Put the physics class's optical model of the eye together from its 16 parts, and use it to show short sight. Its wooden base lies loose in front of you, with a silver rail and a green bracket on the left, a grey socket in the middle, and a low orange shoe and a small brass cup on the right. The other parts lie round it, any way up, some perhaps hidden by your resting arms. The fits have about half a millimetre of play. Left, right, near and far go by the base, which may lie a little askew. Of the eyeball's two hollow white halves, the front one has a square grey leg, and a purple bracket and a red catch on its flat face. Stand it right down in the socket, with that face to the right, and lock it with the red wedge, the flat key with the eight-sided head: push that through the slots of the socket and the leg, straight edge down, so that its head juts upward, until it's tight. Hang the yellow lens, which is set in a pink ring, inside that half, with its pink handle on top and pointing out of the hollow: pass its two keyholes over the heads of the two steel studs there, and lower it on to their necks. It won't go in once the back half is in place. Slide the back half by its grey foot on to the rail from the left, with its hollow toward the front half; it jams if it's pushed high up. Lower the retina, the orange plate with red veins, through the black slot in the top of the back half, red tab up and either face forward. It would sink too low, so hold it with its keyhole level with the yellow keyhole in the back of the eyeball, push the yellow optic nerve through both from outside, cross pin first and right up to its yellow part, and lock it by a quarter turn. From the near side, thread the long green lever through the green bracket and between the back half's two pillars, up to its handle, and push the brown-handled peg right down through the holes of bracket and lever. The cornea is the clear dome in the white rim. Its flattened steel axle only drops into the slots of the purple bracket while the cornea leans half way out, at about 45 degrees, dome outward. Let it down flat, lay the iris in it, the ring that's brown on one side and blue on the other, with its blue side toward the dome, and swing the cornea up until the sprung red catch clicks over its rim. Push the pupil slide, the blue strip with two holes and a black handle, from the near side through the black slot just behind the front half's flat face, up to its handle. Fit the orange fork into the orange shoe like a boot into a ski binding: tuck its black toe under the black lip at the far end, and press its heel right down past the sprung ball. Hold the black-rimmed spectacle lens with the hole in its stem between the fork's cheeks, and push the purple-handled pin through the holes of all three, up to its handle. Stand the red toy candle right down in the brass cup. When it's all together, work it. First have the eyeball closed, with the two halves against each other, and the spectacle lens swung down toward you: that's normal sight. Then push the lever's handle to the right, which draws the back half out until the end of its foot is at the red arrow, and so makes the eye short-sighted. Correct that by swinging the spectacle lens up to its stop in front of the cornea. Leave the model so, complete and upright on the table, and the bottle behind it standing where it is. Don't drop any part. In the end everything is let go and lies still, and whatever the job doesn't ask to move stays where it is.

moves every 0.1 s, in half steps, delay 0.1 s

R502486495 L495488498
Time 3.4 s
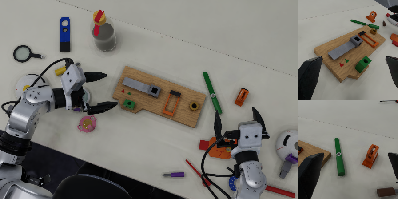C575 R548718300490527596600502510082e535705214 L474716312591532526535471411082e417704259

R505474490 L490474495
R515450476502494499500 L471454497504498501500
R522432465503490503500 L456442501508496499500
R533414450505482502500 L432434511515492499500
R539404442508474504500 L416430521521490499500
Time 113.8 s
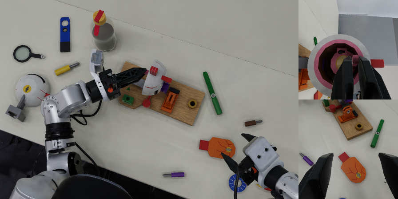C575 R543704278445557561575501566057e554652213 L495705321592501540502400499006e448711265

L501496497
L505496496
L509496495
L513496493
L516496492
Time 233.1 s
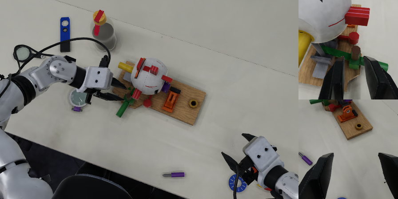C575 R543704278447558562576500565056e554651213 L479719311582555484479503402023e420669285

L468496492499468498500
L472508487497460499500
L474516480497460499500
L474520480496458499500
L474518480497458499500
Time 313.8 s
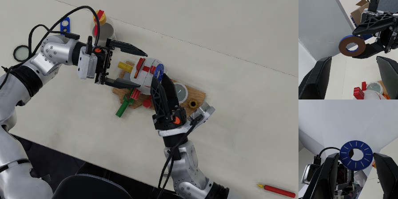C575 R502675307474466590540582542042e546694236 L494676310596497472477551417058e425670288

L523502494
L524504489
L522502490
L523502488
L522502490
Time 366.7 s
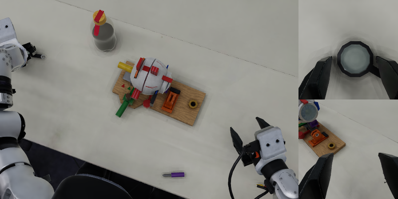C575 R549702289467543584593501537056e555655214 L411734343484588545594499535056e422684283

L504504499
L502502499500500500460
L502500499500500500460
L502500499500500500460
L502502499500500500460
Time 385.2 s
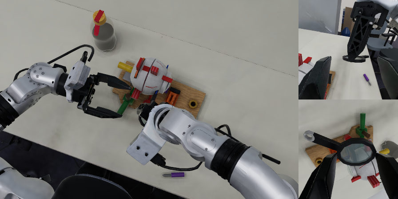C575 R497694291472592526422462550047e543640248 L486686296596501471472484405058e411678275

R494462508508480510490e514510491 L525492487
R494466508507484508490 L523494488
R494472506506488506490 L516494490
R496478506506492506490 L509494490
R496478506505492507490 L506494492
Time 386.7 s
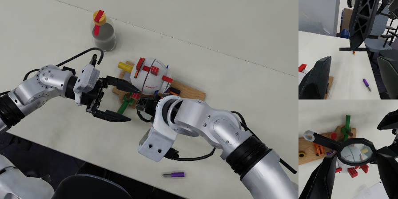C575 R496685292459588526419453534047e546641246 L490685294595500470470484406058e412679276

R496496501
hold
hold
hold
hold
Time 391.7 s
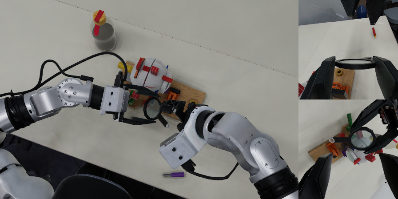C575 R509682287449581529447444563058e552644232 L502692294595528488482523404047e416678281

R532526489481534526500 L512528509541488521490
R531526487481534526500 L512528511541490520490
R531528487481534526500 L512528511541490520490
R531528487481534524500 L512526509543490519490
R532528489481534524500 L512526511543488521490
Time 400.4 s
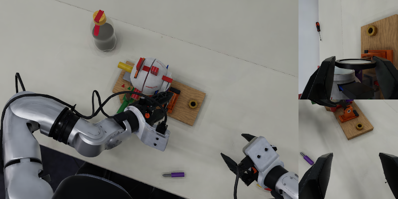C575 R543704277446558561575501566058e554651213 L509712304574548547477584450047e436679290

L503494501
L500496500
hold
hold
hold
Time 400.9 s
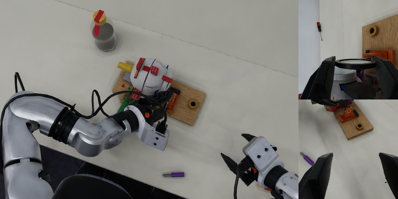C575 R543704277446558561575501566058e554651213 L509711304574548548478584451047e436679290

hold
L501502502
L501506504
L500510506501500497490
L501510508501500496490
L499508504
L501504502
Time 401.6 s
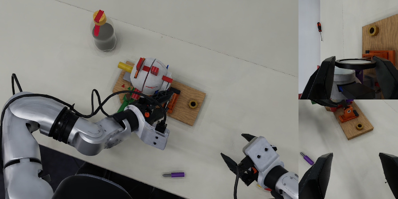C575 R543704277446558561575501566058e554651213 L509713305575546547479584451047e436679290

hold
hold
hold
hold
L500500500
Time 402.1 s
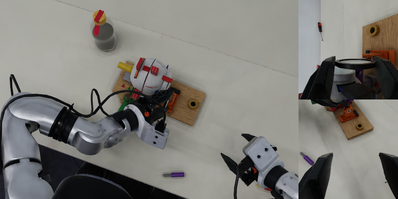C575 R543704277446558561575501566058e554651214 L509713305575546547479585451047e435679290

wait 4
R492508494501490502500
R481516490501482502500
R473526484503470503500
R470530481503466503500
R465532478505462502494
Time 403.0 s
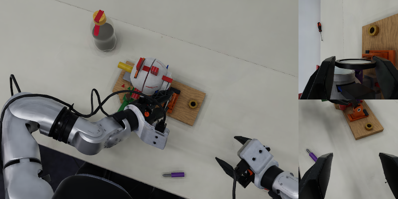C575 R537709274434556550562503578057e555654218 L509713305575546547479584451047e435679290

R467530478505462502494
R465530478505460502485
R467530478505460502488
R469530477504460501482
R468532475504460501488
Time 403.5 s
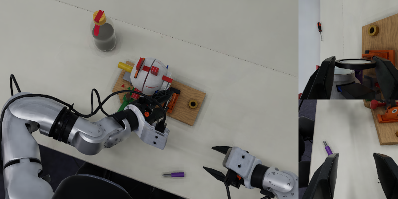C575 R529716270421553531539503592038e557658226 L509713305575546547479584451047e435679290

R469532477503460501493
R469530479503462503500
R483518487504474501500
R486516490504478501500
R488514489504480501500
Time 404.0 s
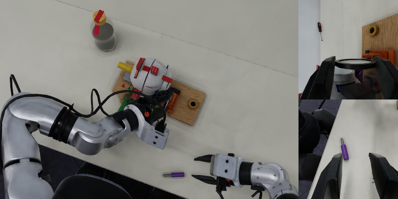C575 R522722265414550510513503599031e557665234 L509713305575546547479584451047e435679290

R483516489503480501500
R490512491502484499500
R494508496502488499500
R494508496502490499500
R494508496502490499500
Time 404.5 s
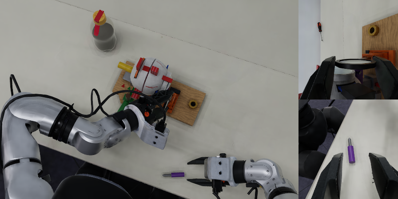C575 R519725264413549501503502600031e556668237 L509713305575546547479584451047e435679290

R492510494502488499500
R492510494502488499500
R496506495502490499500
hold
hold
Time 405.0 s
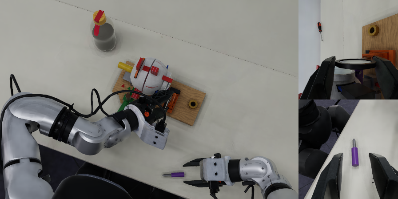C575 R518726263413549496496502600031e555670238 L509713305575546547479584451047e435679290

hold
hold
R494514500
R487528500
R487528500
R492524503
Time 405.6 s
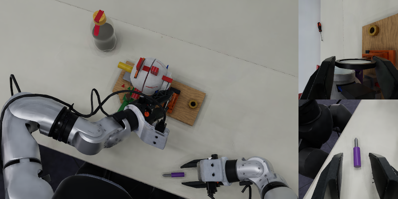C575 R516730262413549494495502600031e555672239 L509713305575546547479584451047e435679290

R492520503
R490518501
R492516501
R494514500
R494514500
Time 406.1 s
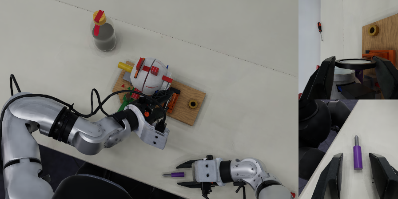C575 R514734262413549495495502600031e553675241 L509713305575546547479584451047e435679290

R494514502
R494510502
R498506501500498500489
R502506499497500499489
R501504497497500499493
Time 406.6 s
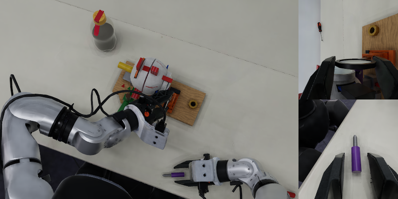C575 R513735263413549495494500600022e553677241 L509713305575546547479584451047e435679290

R502506495
R502506495
R502506495
R502504495497500499480
R502504495497500499480
R502504495497500499491
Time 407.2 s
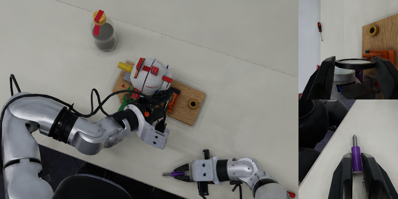C575 R513735263413549496495500600010e553676241 L509713305575546547479584451047e435679290

R502504495497500499491
R502504495497500499491
R502504495
R501504496
R501504496
R501504496
R501502496
R501502496
R501502496
R501504497
R503488497
R501472497
R503458516497506499491
R501448540503510501491
R506460566503520501491
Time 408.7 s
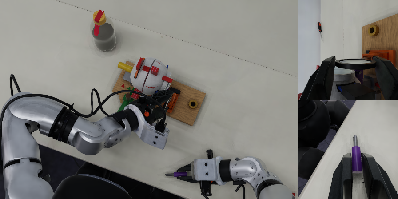C575 R515730264414551496498503600010e554673241 L509713305575546547479584451047e435679290

R510470583503526503491
R512478595505530502491
R509478575507522502491
R512478576507522502491
R513478585507524502491
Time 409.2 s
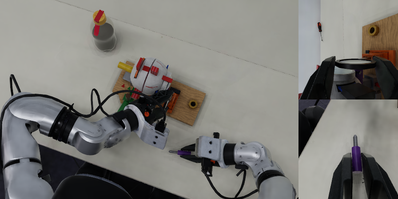C575 R517728277415551509514506599010e553671244 L509713305575546547479584451047e435679290

R515476603508528499491
R513476580510522499491
R511476574509520501491
R509476569509520501491
R509474573509520501491
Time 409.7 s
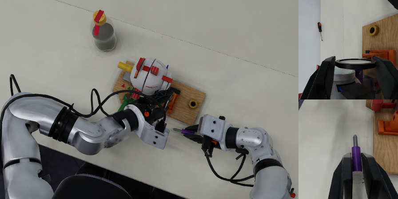C575 R519728291418553522529506596010e551672247 L509713305575546547479584451047e435679290

R510474564508518499491
R507474557511514500491
R506476549511512500491
R503476537511508500491
R499478534509506501491
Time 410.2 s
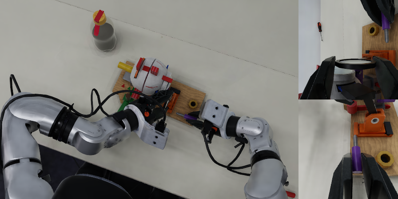C575 R521727298421554529537506593010e549673250 L509713305575546547479584451047e435679290

R497476535509504501491
R496476537511506502491
R497476539511506500491
R497476539511506500491
R497476533509506501491
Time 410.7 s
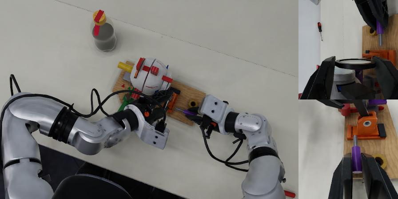C575 R520727301422554530540506592010e548674251 L509713305575546547479584451047e435679290

R499474526511504502491
R499476522511502502491
R497476520511502502491
R498476520510502503491
R498478520509502501491
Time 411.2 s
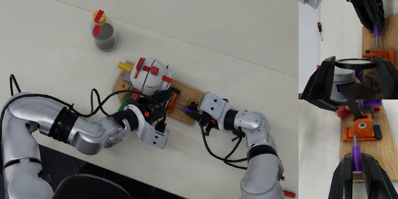C575 R520726302422554532541505591010e548674252 L509713305575546547479584451047e435679290

R497482516507500502491
R500488511
R500494506
R499496503
hold
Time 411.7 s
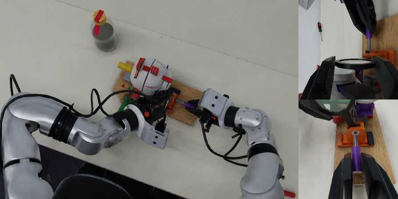C575 R520724305422552535542502591010e548673252 L509713305575546547479584451047e435679290

hold
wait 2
R500504500
R503506501502498499491
R503506503
R504504501
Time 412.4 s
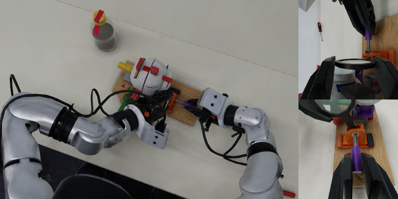C575 R520724305422552534540501591010e547674252 L509713305575546547479584451047e435679290

hold
R501504497
R501504497
hold
hold
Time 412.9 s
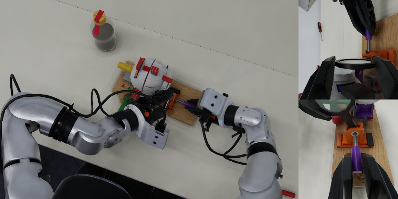C575 R520725305422552534540501591010e547674252 L509713305575546547479584451047e435679290

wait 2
R498500501500502500491
R496500501497504499491
R496500499
R497502499
R496502501
R492502503
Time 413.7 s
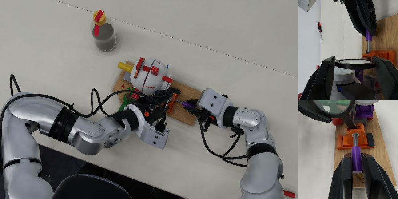C575 R519724305422552536543502590010e548673252 L509713305575546547479584451047e435679290

R487502505
R483502506
R485502505
R485500505
R483498506
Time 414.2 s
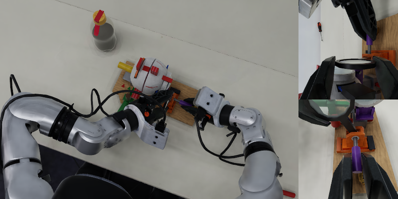C575 R517725306423552536543502590010e547673253 L509713305575546547479584451047e435679290

R481500507
R479500507
R479500507
R485500505
R491500503
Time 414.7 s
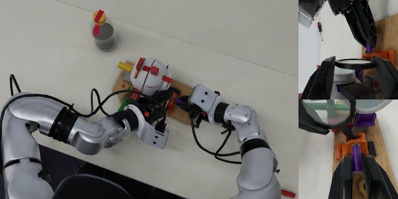C575 R515725307423552536543502590010e546673254 L509713305575546547479585451047e435679290

R492498503
R492498503
R492498501
R494498502
R494500500
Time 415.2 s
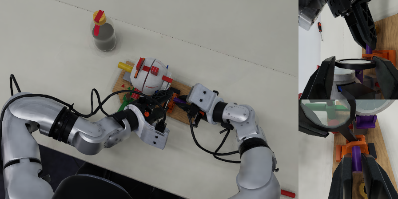C575 R514725308423553535543502590010e546673254 L509713305575546547479585451047e435679290

hold
R496500499
R496500499
R496500499501498502514 L500500500500502500514
R496500499501498502513
R498500501501500502511
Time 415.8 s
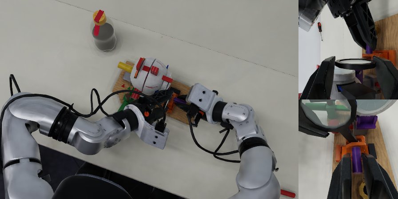C575 R512725307422552534541502591021e546673254 L509713305575546547479584451059e435679290

R511500502 L501500497500500500490
R509500501 L500500500500500500489
R506500500 L500500500500500500493
R504500499
hold
